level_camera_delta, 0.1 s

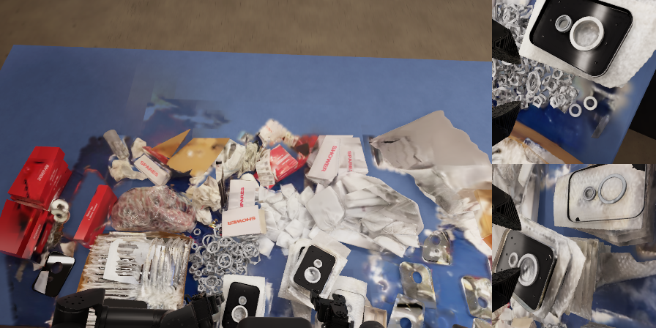R 280 1256 201, 10 85 52, -98 0 18, 49. L -121 1336 191, 1 96 29, -96 10 -27, 49. Camera 1527, 1 87 49, 100 -1 0

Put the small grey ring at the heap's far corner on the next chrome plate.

R500500500500500500501 L494495502501500500501
